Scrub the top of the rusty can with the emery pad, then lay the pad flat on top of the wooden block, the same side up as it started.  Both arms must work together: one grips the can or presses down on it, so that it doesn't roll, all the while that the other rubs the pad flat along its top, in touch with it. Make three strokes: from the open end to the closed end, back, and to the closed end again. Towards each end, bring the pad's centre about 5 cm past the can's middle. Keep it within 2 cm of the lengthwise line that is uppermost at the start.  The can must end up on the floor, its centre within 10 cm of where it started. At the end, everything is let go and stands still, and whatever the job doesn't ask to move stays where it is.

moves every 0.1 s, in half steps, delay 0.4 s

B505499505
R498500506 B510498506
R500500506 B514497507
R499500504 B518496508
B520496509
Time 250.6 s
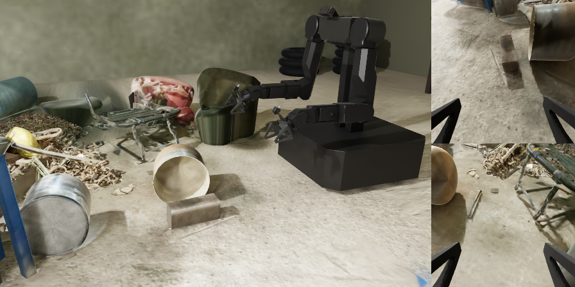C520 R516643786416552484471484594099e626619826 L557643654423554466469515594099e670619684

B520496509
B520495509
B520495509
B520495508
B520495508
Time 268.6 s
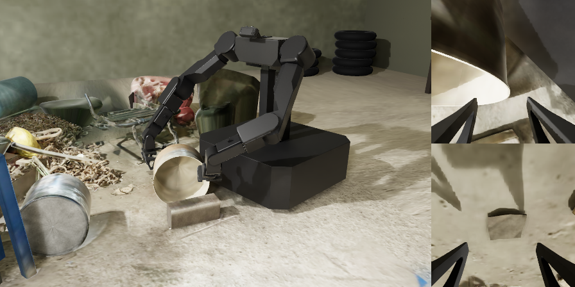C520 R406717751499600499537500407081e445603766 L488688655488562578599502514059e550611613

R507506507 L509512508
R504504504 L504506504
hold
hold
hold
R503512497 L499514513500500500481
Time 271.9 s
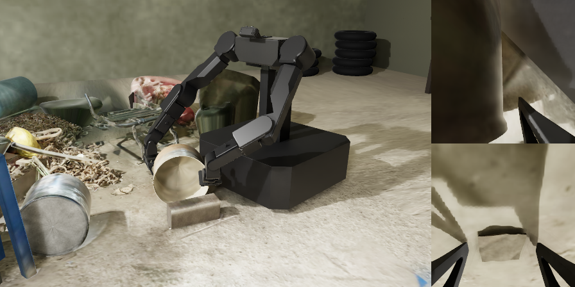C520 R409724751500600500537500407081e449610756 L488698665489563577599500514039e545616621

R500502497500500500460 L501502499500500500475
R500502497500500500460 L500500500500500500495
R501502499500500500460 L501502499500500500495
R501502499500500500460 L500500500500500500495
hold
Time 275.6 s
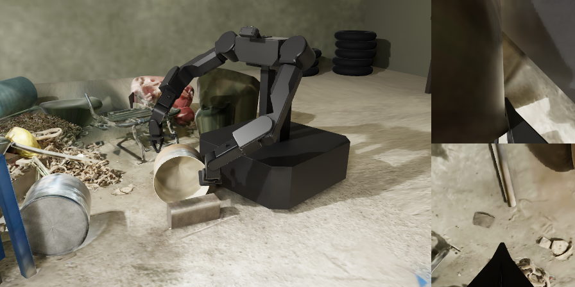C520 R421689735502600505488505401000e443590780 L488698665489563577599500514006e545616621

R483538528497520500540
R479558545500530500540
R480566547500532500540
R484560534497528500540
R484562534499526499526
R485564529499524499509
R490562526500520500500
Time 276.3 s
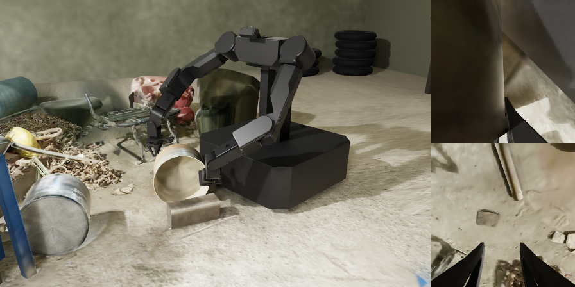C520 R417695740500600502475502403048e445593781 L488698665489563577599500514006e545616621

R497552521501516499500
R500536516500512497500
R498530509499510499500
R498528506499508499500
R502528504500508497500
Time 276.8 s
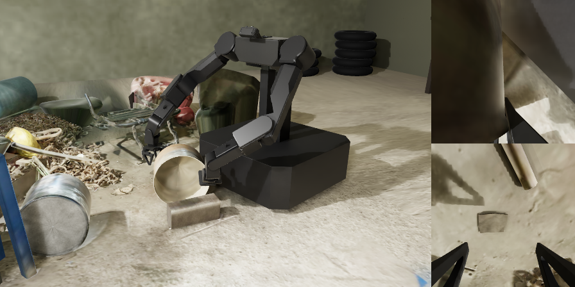C520 R412708747499600500459500409080e448601777 L488698665489563577599500514006e545616621

R500524500501506499500
R497520497
R498518496500504500500
R496516496500506500500
R494514495
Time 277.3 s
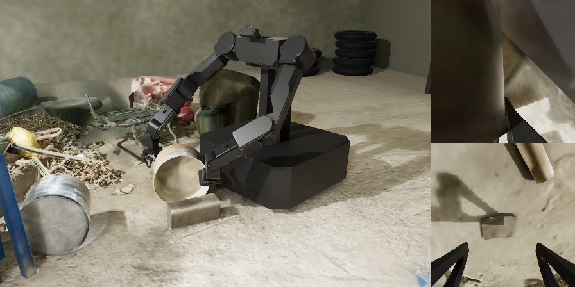C520 R412715751500600500453500412080e449605773 L488698665489563577599500514006e545616621

R494508492
R491502486
R491498484
R492498482
R495500482
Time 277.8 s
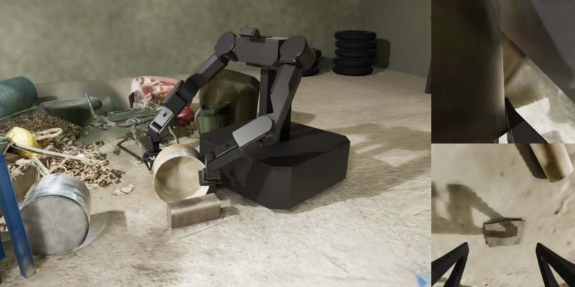C520 R413719753500600501450501413080e450607771 L488698665489563577599500514006e545616621

R495500482
R495500485
R498500493
hold
hold
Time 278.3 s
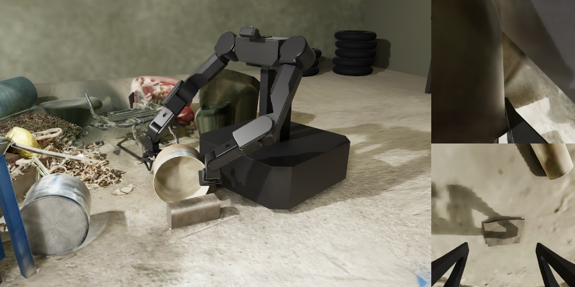C520 R412719752500600500450500413080e450607770 L488698665489563577599500514006e545616621

hold
R503512503500498500500
R503520505
R506520508503498500500
R506518505503496500500
R503516505
R505516507503496500500
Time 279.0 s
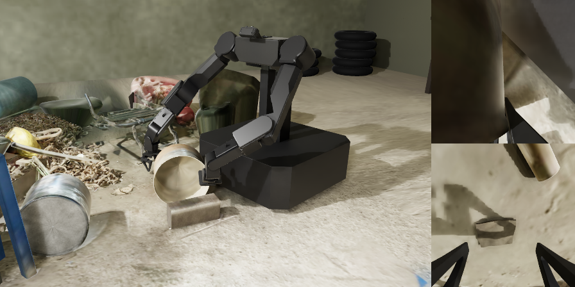C520 R411719750499600499450498413080e450608769 L488698665489563577599500514006e545616621

R503516505
R501516501
R499514501
R500510500
R500506503
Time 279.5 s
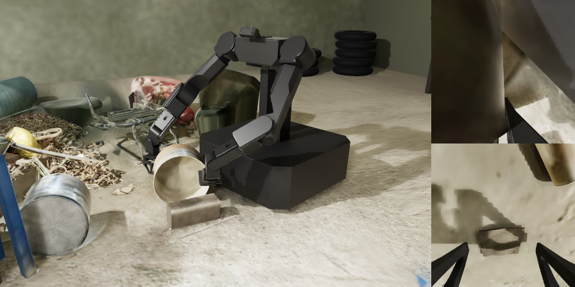C520 R412723751499600499453499412080e451610765 L488698665489563577599500514006e545616621

R499504504
hold
hold
R501502496
R501502496
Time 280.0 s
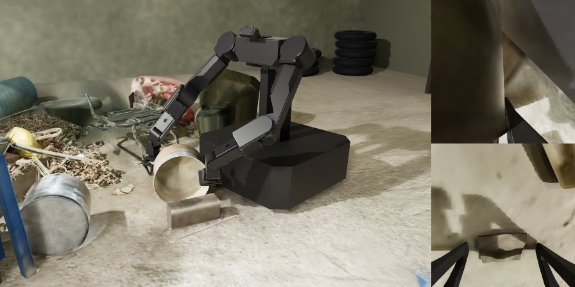C520 R412725752499600500453499412080e451612762 L488698665489563577599500514006e545616621

R500502494
R500502494
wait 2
R500502506
R500500506
R500502506
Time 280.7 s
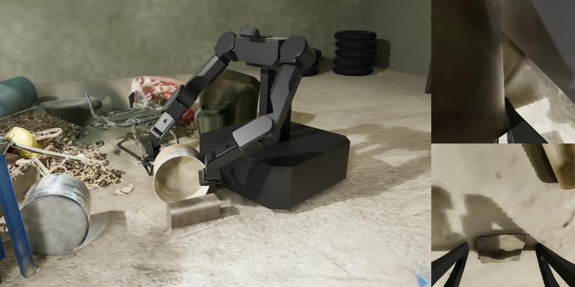C520 R412725751499600500453500412080e451612761 L488698665489563577599500514006e545616621

R502502504
R500502503
R502502504
R502502504
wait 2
R499500501500500500460
R499500501500500500460
R499500501500500500460
R499500501500500500460
R499500501500500500460
R499500501500500500460
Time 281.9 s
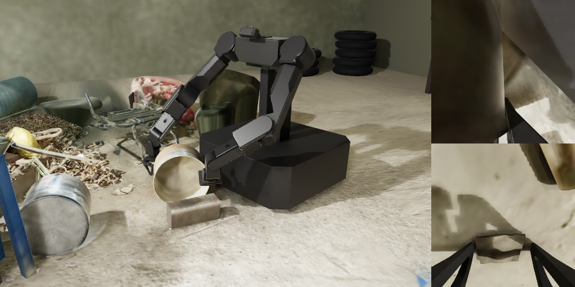C520 R412725751499600500453499412060e451612761 L488698665489563577599500514006e545616621

hold
hold
hold
hold
hold
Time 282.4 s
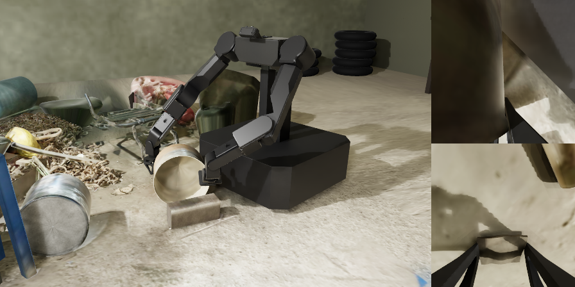C520 R412725751499600500453500412052e451610764 L488698665489563577599500514006e545616621

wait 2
R501474496
R502448494500502500490
R506414478494506500490
R516398461494510500490
R525396426489510501490
R530398409487512499490
R533402414490516499490
R530402425492518500490
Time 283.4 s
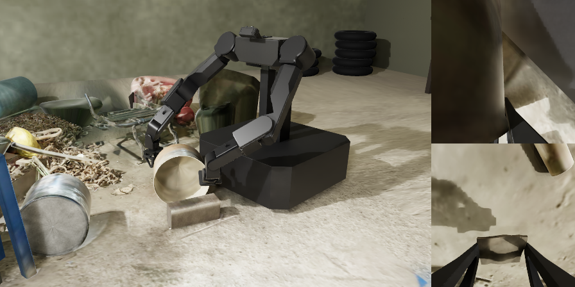C520 R413713754500600505448504415052e450605774 L488698665489563577599500514006e545616621

R524400431492520503490
R524402428492520503490
R533406414487522499490
R539412408486522498490e522538485
R523414438496524502490e472464507
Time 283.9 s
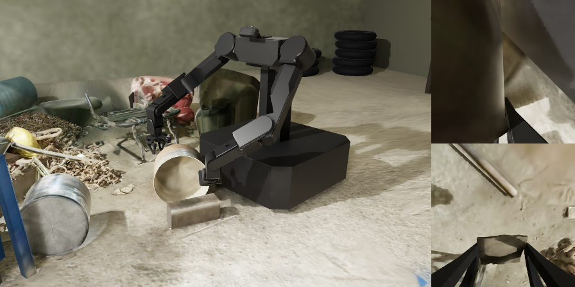C520 R420688739501600504435504425052e452600786 L488698665489563577599500514006e545616621

R520414456503524500490
R515428459507514507490
R522448436500512506490e464462484
R538466430497510500490e467474474
R522476463
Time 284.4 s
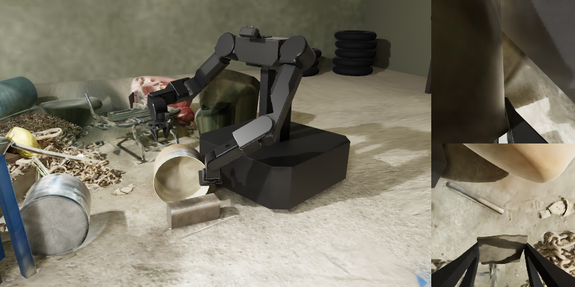C520 R428664722503600498419502441052e456605786 L488698665489563577599500514006e545616621

R517486459499506501490
R524496446500514500490
R539498417494512498490e479506449
R534496434494504498490e476492460
R527496446497502500490
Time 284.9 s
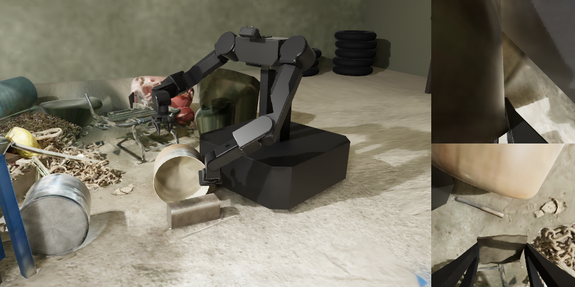C520 R433654711500600500413500451052e448597783 L488698665489563577599500514006e545616621

R529502437499510501490
R543504418496512499490e488518436
R536498436494504498490e482498451
R524496446497504500490
R525500439500512500490
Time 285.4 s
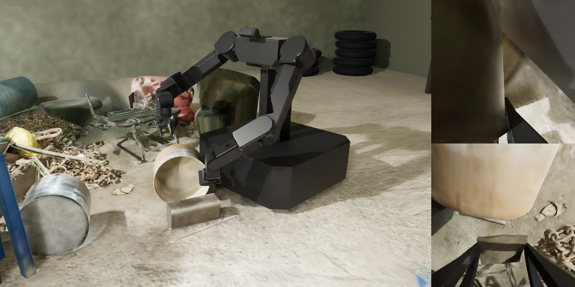C520 R438654699500600501408500462052e445597776 L488698665489563577599500514006e545616621

R542504420499512499490e489512426
R530502439e484494443
R520502448499504501490
R520506448500512500490
R532508437499510499490
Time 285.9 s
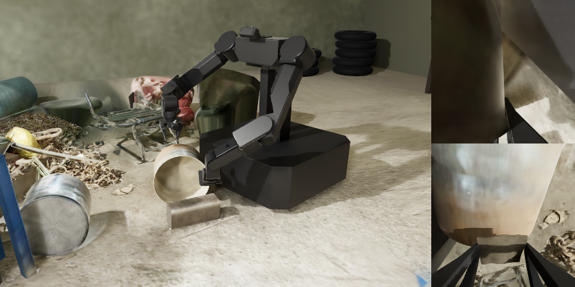C520 R446654685501600500404501472052e443599765 L488698665489563577599500514006e545616621

R526508443499506499490e488490441
R507504466e481470459
R499502475501504501490
R502510477500508500490
R510516477501506499490e492486466
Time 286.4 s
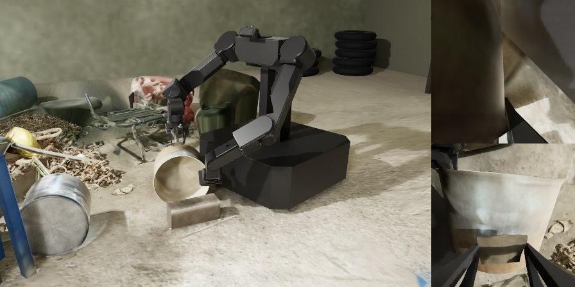C520 R454655672501600498402501478052e442601752 L488698665489563577599500514006e546616621

R514512475e488476462
R502504480503502503490
R500502476
R507508477e491480468
R506508478499504499490e488472465
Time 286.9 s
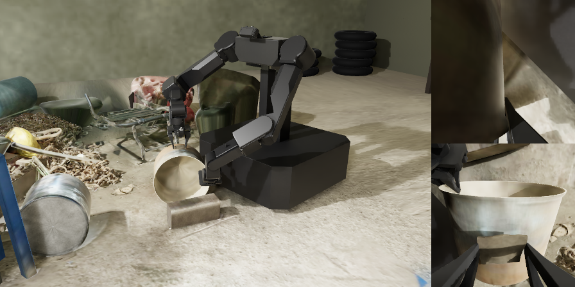C520 R456657668501600499402501482052e440597746 L488698665489563577599500514006e546616621

R494500486
R495500490
R497502492
R498502493
R498502493
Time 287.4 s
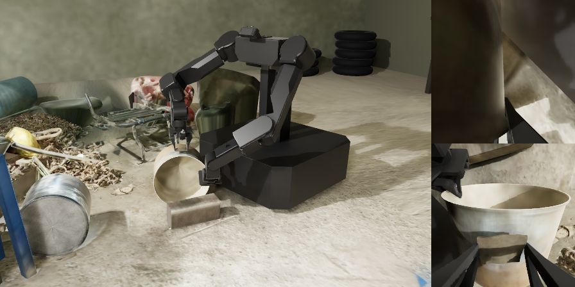C520 R457658665501600499401500484052e437592740 L488698665489563577599500514006e546616621

R498502493
R500502492
R501500493
R498500496
hold
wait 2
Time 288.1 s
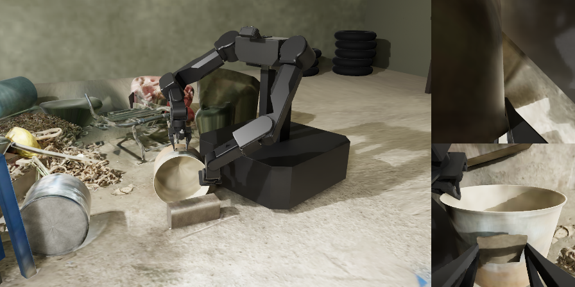C520 R457658664501600499401500485052e437592739 L488698665489563577599500514006e546616621

hold
R501508501
R503520503
R503522505
R505524507e495486485
R503526505e492480482
R496516507504498504490
